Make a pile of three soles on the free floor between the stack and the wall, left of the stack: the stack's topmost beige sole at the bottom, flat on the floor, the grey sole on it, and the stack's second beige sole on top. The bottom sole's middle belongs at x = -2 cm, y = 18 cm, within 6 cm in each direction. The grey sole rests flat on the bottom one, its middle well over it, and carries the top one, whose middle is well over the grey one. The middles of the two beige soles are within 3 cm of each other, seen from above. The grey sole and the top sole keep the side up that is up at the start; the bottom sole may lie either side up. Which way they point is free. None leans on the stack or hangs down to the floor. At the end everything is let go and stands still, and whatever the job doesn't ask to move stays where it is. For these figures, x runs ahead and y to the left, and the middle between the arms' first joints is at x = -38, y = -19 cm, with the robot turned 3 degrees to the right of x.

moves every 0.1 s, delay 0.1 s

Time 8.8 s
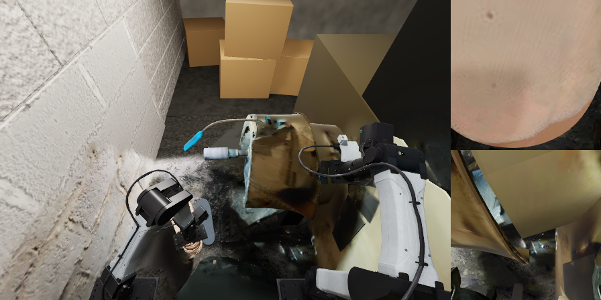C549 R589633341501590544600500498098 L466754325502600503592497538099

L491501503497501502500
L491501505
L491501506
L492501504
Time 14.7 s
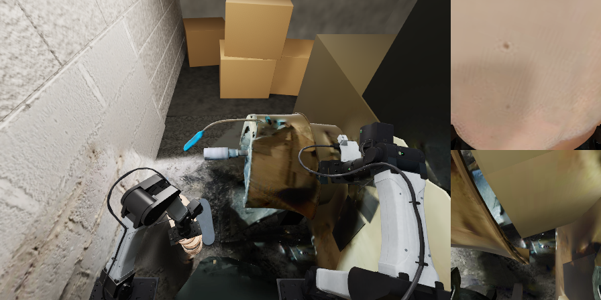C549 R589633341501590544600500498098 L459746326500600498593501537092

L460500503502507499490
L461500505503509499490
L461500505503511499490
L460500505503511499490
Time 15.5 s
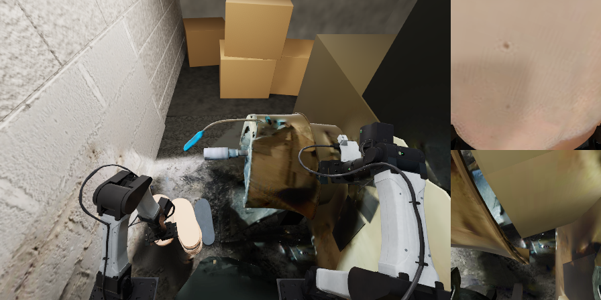C549 R589633341501590544600500498098 L434745324500600497596500529092

L470501505503508500490
L471503504503510500490
L469504503503511500490
L460506502502510500490
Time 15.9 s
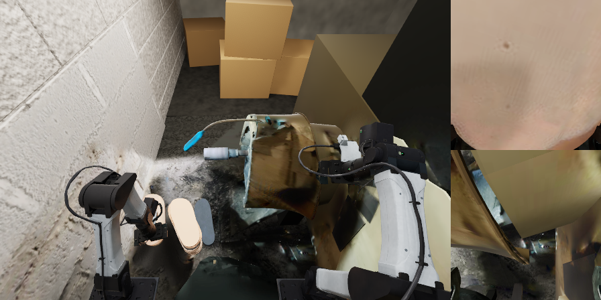C549 R589633341501590544600500498098 L423746324501600498597500525092

L464519501502509500490
L474533501501510500490
L482542501500510499490
L489546504502508499490
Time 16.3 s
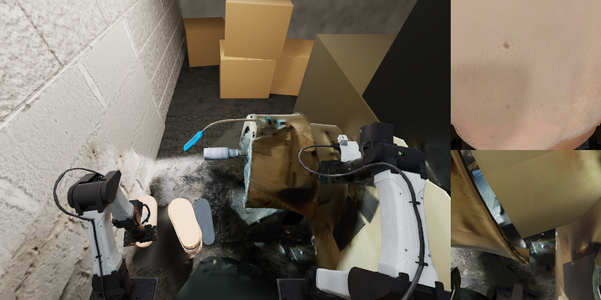C549 R589633341501590544600500498098 L412751323501600497598500521092

L493546508504505500490
L497548509505503500490
L499534508504502500490
L499535508504501500490
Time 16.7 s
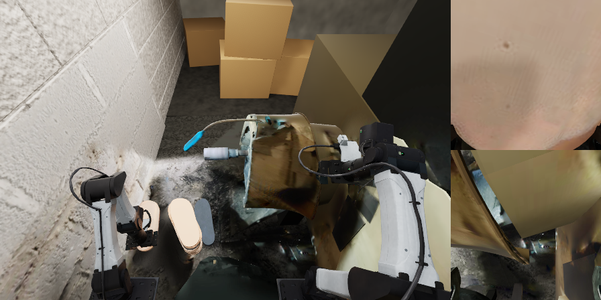C549 R589633341501590544600500498098 L410765322501600496599499516092

L499538508504501500490
L500545503
L502536499
L502530499
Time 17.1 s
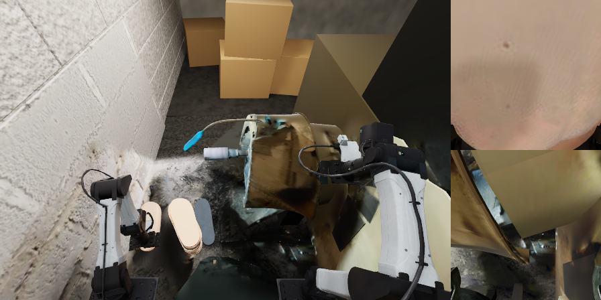C549 R589633341501590544600500498098 L409776325501600499599500516092

L501527500
L501527499
L502524496
L502519495
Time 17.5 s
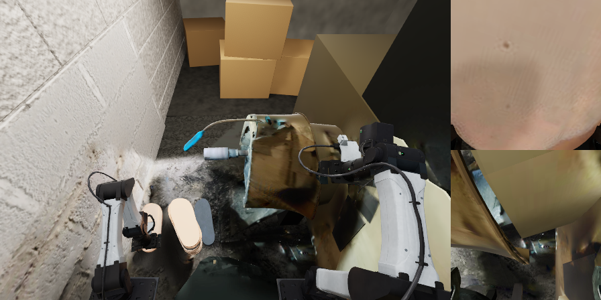C549 R589633341501590544600500498098 L409783326500600500599500516092

L502517496
L502516496
L502516495
L503516493
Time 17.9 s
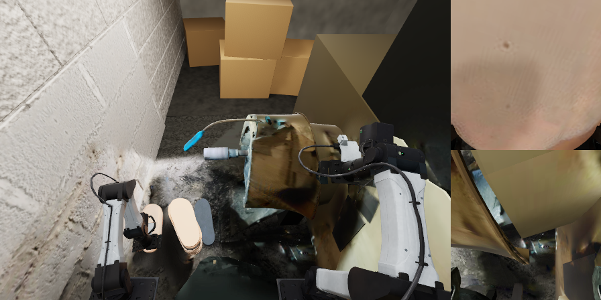C549 R589633341501590544600500498098 L409786326500600501599500516092

L503517492
L503515493
L503512493
L503509494
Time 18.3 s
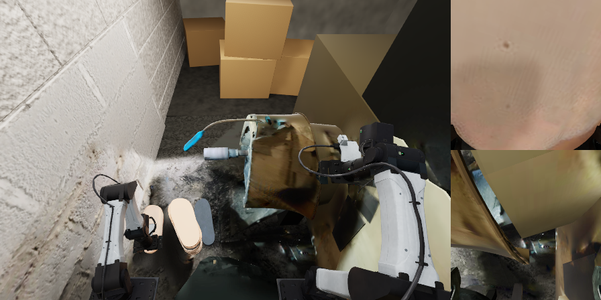C549 R589633341501590544600500498098 L409789326500600501599500516092

L503508494
L503508493
L503508493
L503508493
L503508492
L503508492
L503508492
L503508492
L503508492
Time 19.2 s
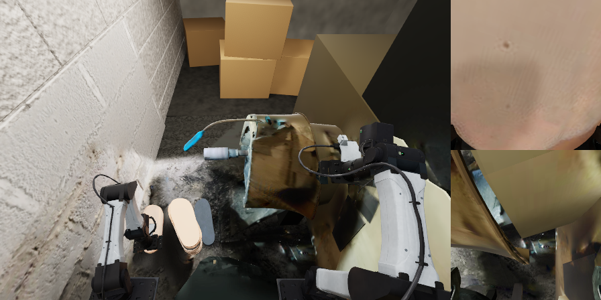C549 R589633341501590544600500498098 L409789326500600501599500516092

L503507493
L502504497
hold
hold
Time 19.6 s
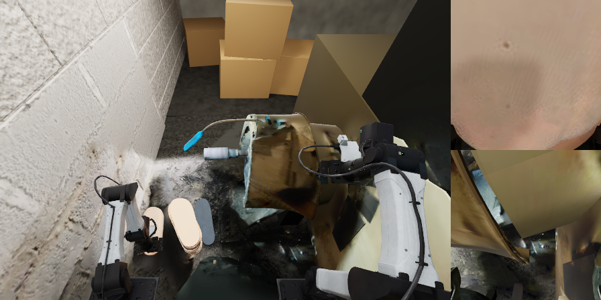C549 R589633341501590544600500498098 L409791324500600500599500516092

hold
hold
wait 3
L500500500500500500514
L500500500500500500508
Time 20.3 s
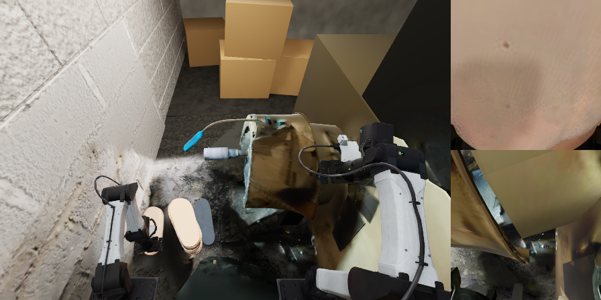C549 R589633341501590544600500498098 L409791324500600500599500515092

L500500500500500500507
hold
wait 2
L502492494
L502484489
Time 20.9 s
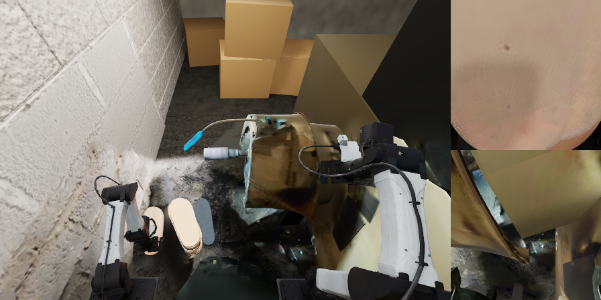C549 R589633341501590544600500498098 L409791325500600501599500515098

L503465494
L502449509
L500437532504500501500
L501433540504500501500
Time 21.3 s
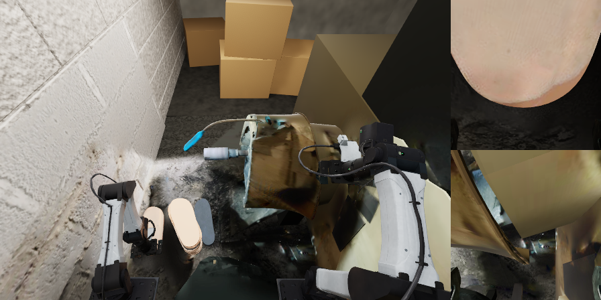C549 R589633341501590544600500498098 L410781321501600498599500515098

L508435535
L513438525
L522445523496499499500
L528451525496499499500
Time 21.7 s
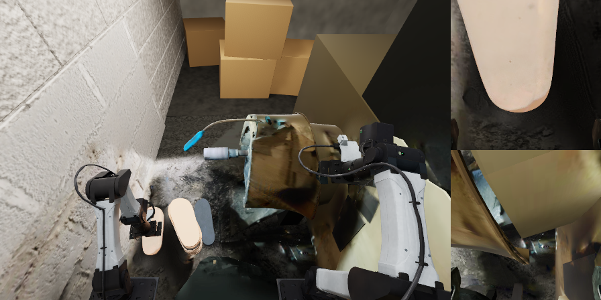C549 R589633341501590544600500498098 L411761336500600505599500513098

L531464529
L530473529498499499500
L529480525499498500500
L519485513498497500500
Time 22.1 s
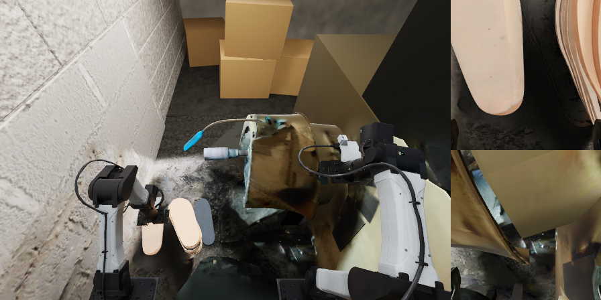C549 R589633341501590544600500498098 L421751347500600506600499510098

L521488518500498500500
L523490524501498500500
L529491533503499500500
L524495523
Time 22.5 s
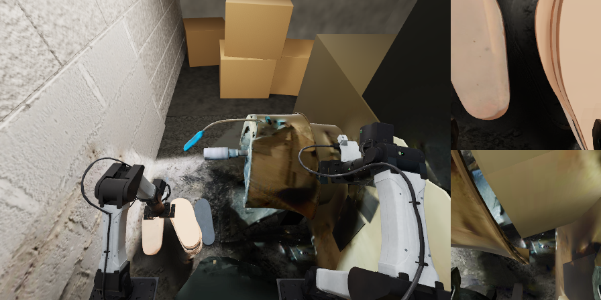C549 R589633341501590544600500498098 L428749355501600507600499509098

L523499517500499501500
L523502515499499501500
L528501524500500501500
L522499520
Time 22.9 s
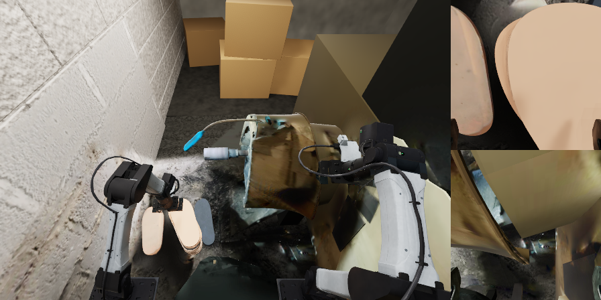C549 R589633341501590544600500498098 L436748363502600510600498507098

L522498520501500502500
L521499520501499502500
L526501526501499502500
L520500519
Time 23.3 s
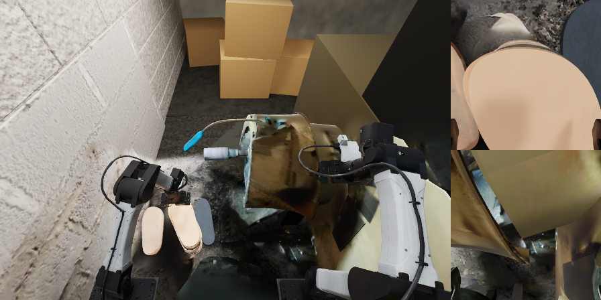C549 R589633341501590544600500498098 L445748371503599513600497504098

L522499519501500502500
L522499520501500503500
L526501527502500503500
L521500519501500503500
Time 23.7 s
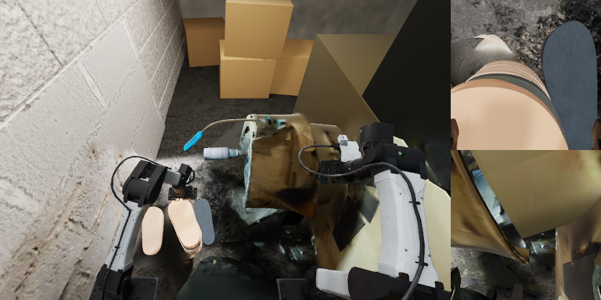C549 R589633341501590544600500498098 L453749380503599515600497502098

L521500518501499503500
L520500520500499503500
L525501527502500503500
L519500518
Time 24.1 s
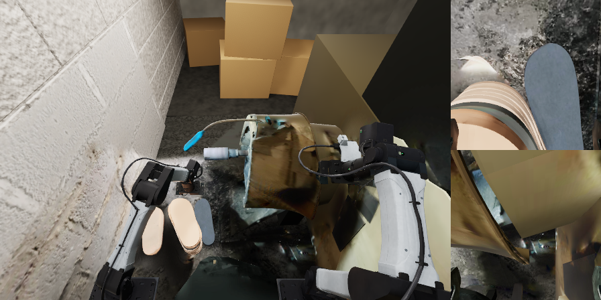C549 R589633341501590544600500498098 L461749388503598518600497500098

L519508514
L518518514500499503500
L519523518501499503500
L514531509500499503500
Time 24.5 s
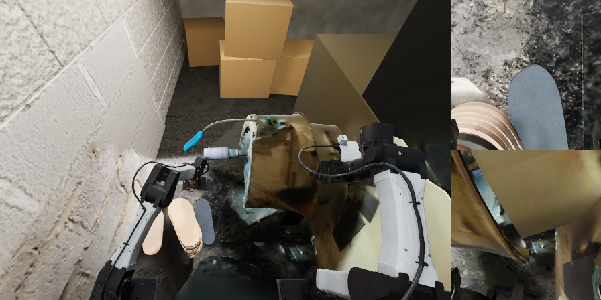C549 R589633341501590544600500498098 L468752396504598521600497498098

L508535502499499503500
L504533500
L501533499
L501529500
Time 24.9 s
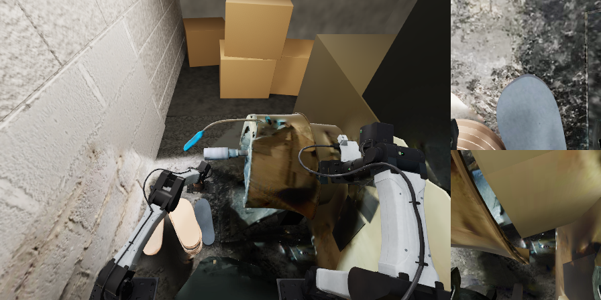C549 R589633341501590544600500498098 L471764397503598519600498498098

L502523503
L503519504503499501500
L503511505503499501500
L504508505503499501500
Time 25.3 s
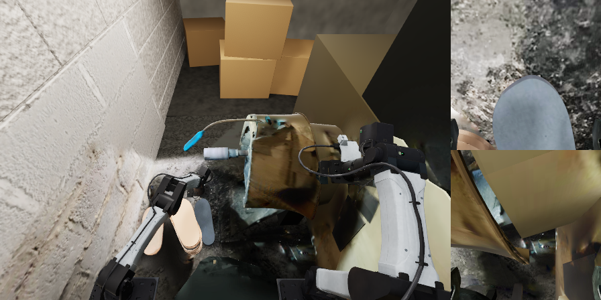C549 R589633341501590544600500498098 L470773395502598518600499498098

L504507507504499501500
L504507507504499501500
L504508504503499501500
L503508504
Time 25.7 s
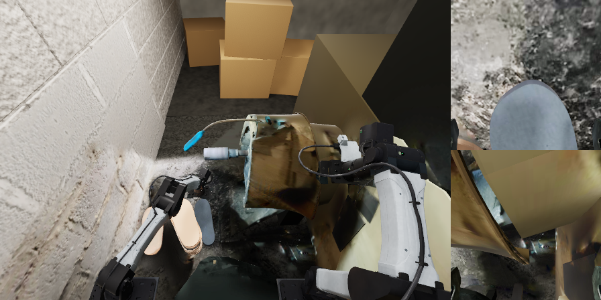C549 R589633341501590544600500498098 L470776396502598519600498498098

L504507504
L504506504503499501500
L503503504
L503501504
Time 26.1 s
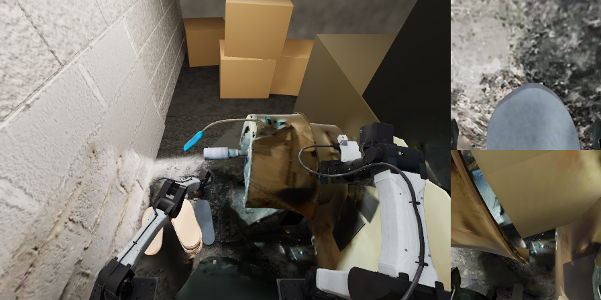C549 R589633341501590544600500498098 L470779395502598519600498498098

L504499505
L504498505
L504498504
L504498504
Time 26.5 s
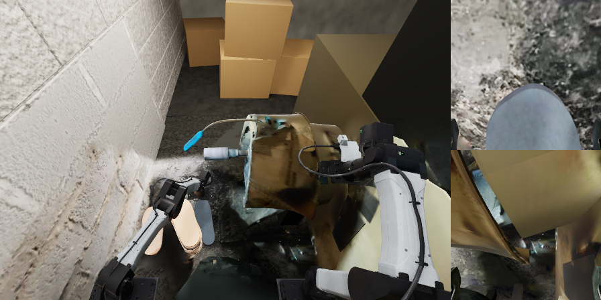C549 R589633341501590544600500498098 L470780396502598519600498498098

L503498504
L503498504
L504498504
L504498504
L504498504
L503498504
L503498504
L504498504
L503498504
L503498504
L503498504
L503498504
L504498504
L503498503
L503498503
L502499503
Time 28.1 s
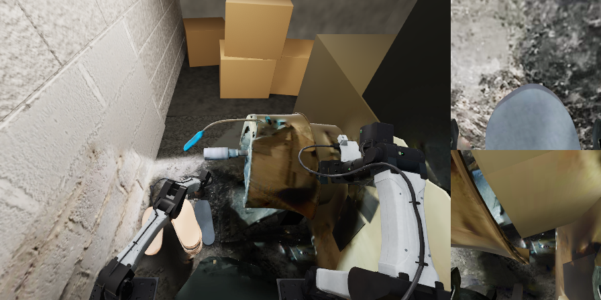C549 R589633341501590544600500498098 L470780396502598519600499498098

L502499503
L502499502
L502499503
L502499502
L502499502
L502502502
L502505501
L502508501502498501500
L502509500503498501500
L502509500503498501500
L502509501503499501500
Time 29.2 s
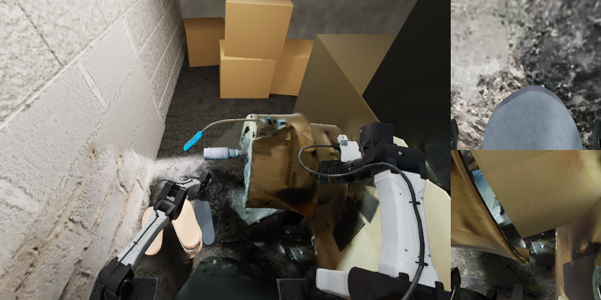C549 R589633341501590544600500498098 L470782396501598520600499498098

L501508500
L501509498
L502507500503499500500
L503506502504499500500
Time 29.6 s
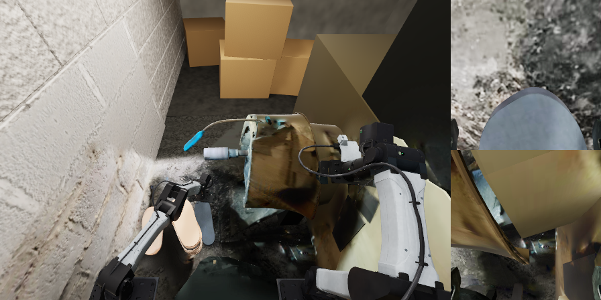C549 R589633341501590544600500498098 L470785395501598521600499498098

L503506501503499500500
L502507499
L501509497
L501510496
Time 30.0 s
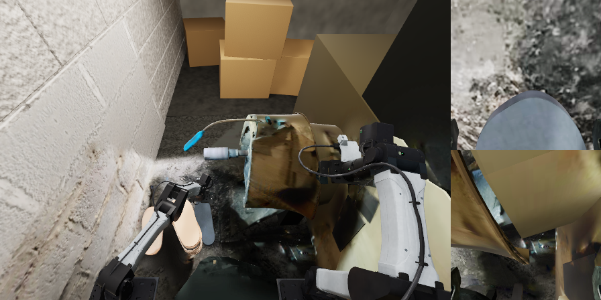C549 R589633341501590544600500498098 L470786395502597523600499498098

L501509497
L502507498502499501500
L503506500503499501500
L503507499503499501500
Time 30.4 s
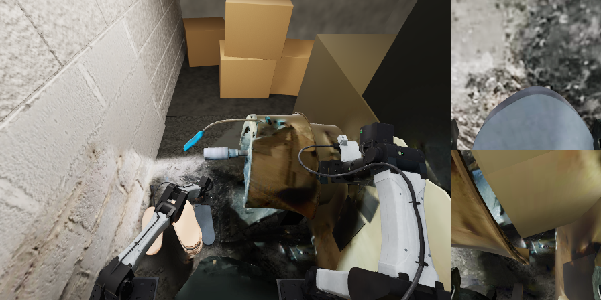C549 R589633341501590544600500498098 L470789393501597522600499499098

L501508497
L500510494
L499512493
L499511493
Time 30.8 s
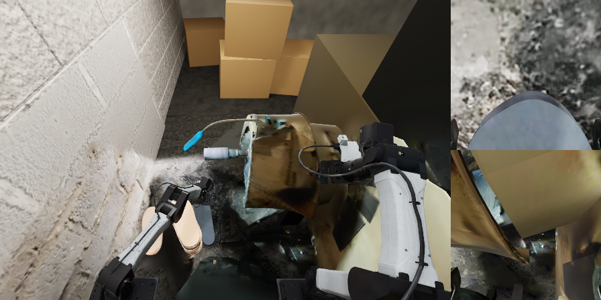C549 R589633341501590544600500498098 L471790394502597524600499498098

L500511493
L500510494
L499509494
L499510494
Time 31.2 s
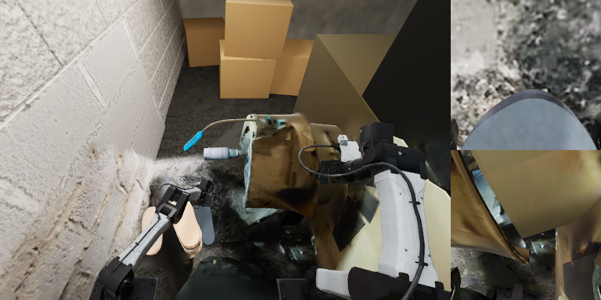C549 R589633341501590544600500498098 L471792393502597525600499498098

L499513493
L498513493
L500500500500500500500
L500500500
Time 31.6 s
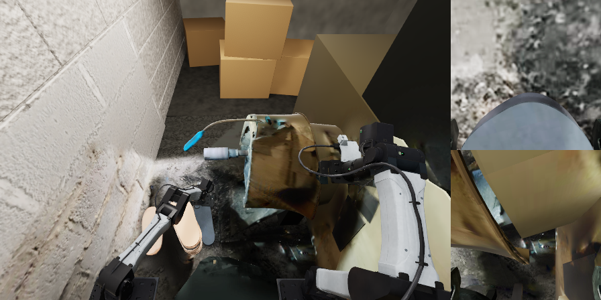C549 R589633341501590544600500498098 L471792393501597526600499499098

L500499500
hold
L501499500501500500460
L501499500501500500460
L500500500500500500460
